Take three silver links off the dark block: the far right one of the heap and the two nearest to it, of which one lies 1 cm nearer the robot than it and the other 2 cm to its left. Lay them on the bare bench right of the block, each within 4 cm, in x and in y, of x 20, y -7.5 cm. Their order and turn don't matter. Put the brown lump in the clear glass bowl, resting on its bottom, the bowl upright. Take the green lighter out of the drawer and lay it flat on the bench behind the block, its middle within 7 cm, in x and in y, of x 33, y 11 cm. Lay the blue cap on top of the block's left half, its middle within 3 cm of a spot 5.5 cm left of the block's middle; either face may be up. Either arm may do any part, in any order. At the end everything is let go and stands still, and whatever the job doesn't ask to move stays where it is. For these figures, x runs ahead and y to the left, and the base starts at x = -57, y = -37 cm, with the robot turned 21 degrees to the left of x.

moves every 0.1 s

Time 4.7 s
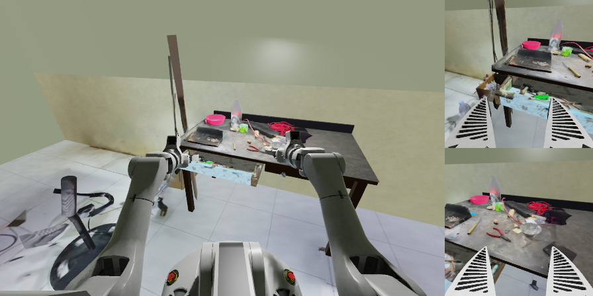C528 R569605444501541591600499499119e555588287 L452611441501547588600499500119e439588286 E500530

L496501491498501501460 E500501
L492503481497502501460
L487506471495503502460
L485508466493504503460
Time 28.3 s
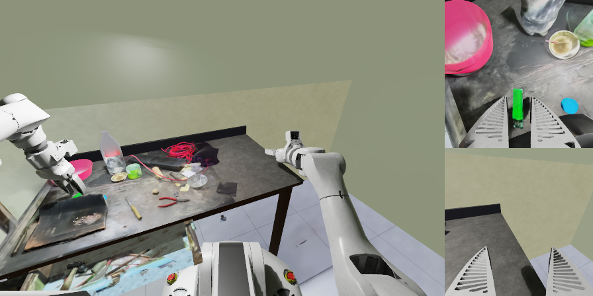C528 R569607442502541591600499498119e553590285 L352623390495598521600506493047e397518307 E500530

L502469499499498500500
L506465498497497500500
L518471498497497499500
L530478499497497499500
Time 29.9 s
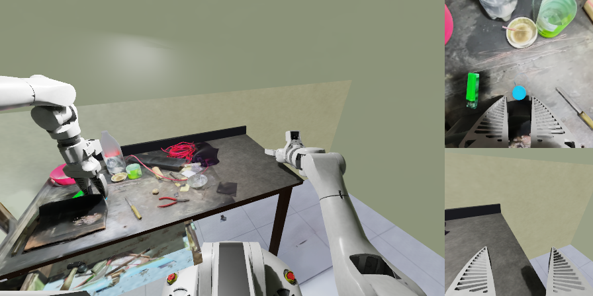C528 R569607442502541591600499498119e553590285 L378622383495600506600505502047e404503312 E500530

L500499510
L501501508501499500500
L499505502
L500507501
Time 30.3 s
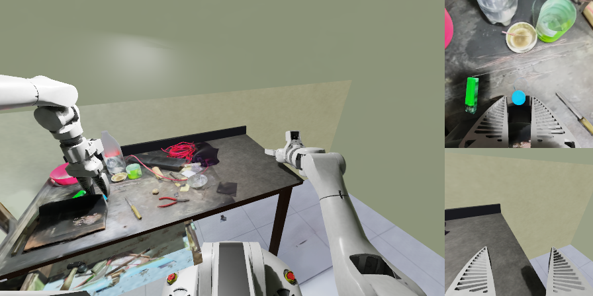C528 R569607442502541591600499498119e553590285 L378623385495600507600505503047e406502313 E500530

L500505501
L500502501
Le506499504
L500499502e506499504
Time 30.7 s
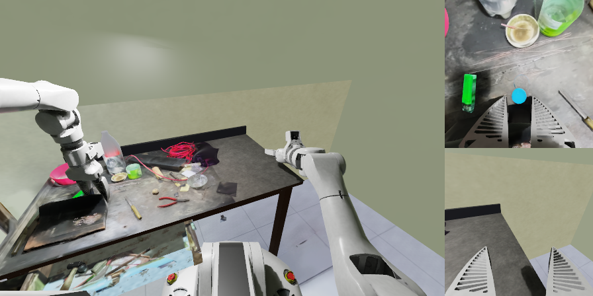C528 R569607442502541591600499498119e553590285 L378625383495600505600505503047e407503314 E500530

L500494507
L501496505
L496500499
L497500499
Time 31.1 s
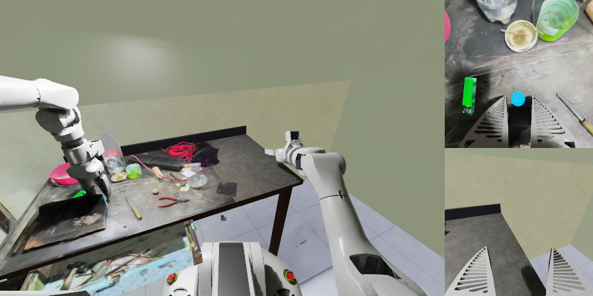C528 R569607442502541591600499498119e553590285 L378624385495600507600505503047e407503314 E500530

hold
hold
hold
hold
L501503501
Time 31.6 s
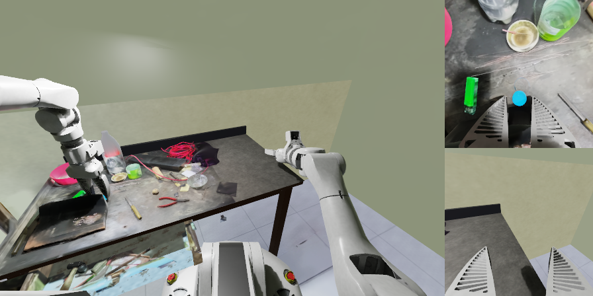C528 R569607442502541591600499498119e553590285 L378624385495600507600505503047e408503314 E500530

L501506501
L500508500
L500509498
L500508498
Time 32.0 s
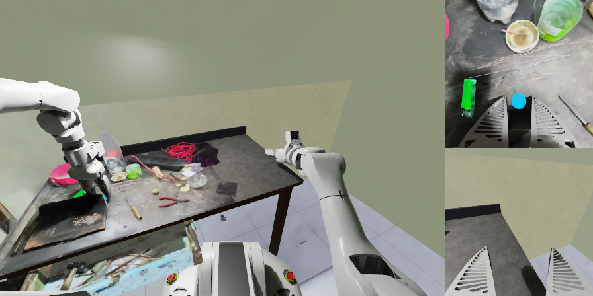C528 R569607442502541591600499498119e553590285 L378626386495600507600505503047e408504315 E500530

L500506498e506501504
L500503499e506500504
L500498503
hold
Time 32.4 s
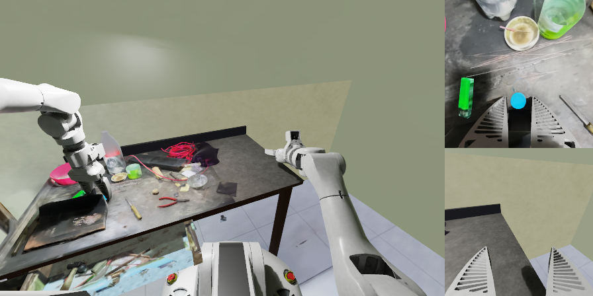C528 R569607443502541591600499498119e553590285 L378627385495600507600504503047e409504316 E500530

hold
hold
L499500500500500500495
L499500500500500500495
L499500500500501501490
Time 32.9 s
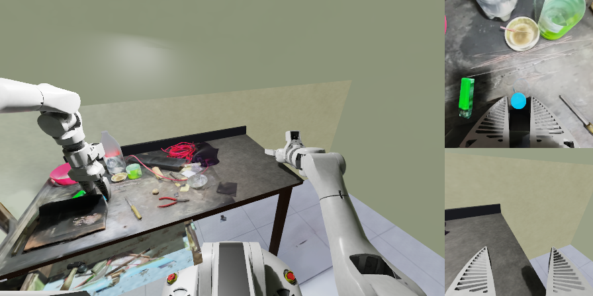C528 R569607443502541591600499498119e553590285 L378627385495600507600505503041e409504316 E500530

L500500500500501500490
L500500500500500500490
L499499500500500500490
L500500499500500500490
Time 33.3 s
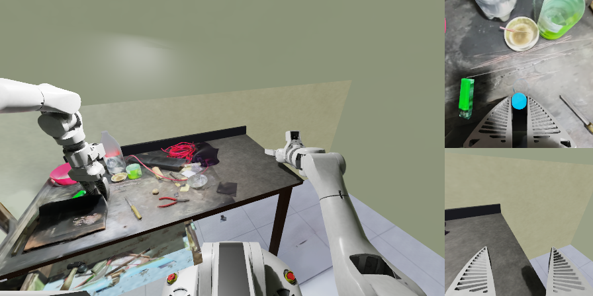C528 R569607443502541591600499498119e553590285 L378627385495600507600505503029e409504316 E500530

L500500499500500500490
L501500500499500500495e504500503
L502500500500500500495e504500503
L500501498499500500495
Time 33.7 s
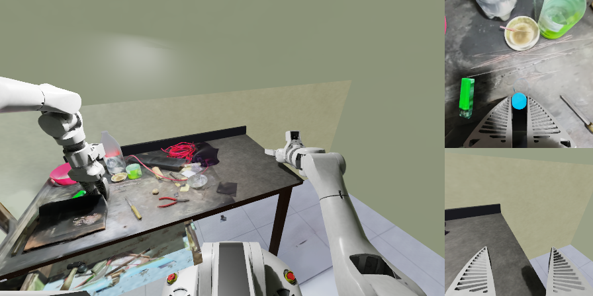C528 R569607443502541591600499498119e553590285 L378627385495600507600505503028e410503316 E500530

L501499501500500500505
L498500500e499501499
L500502497
L499502496
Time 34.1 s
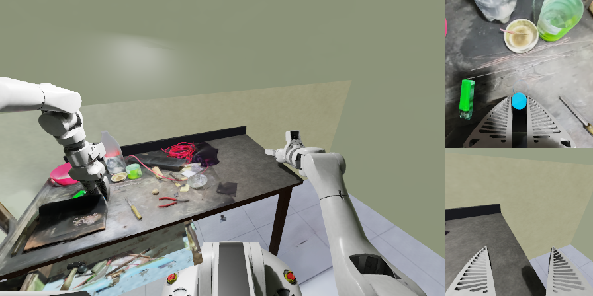C528 R569607443502541591600499498119e553590285 L378627385494600507600505503028e410503316 E500530

hold
L502499502
L502499502
hold
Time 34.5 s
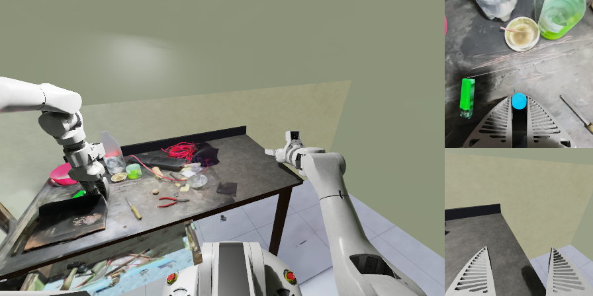C528 R569607443502541591600499498119e553590285 L378627385495600507600505503028e410503316 E500530

L500491500
L500481500
L499468501500501500500
L498459501500503500500
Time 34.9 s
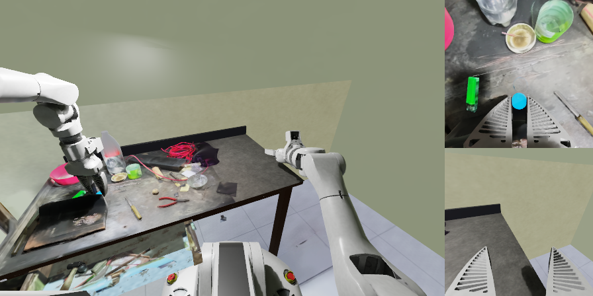C528 R569607443502541591600499498119e553590285 L378619385496600506600504502028e409499314 E500530

L495461498501506501500
L494467494501509501500
L487479482501511500500
L483488476501512500500
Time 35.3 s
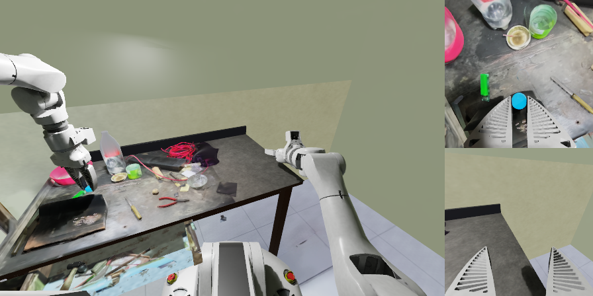C528 R569607443502541591600499498119e553590285 L374609378495600506599505489028e404490307 E500530

L488492482502509499500e485484477
L489494484502510499500e486486476
L488491484503513499500
L486495480502512500500
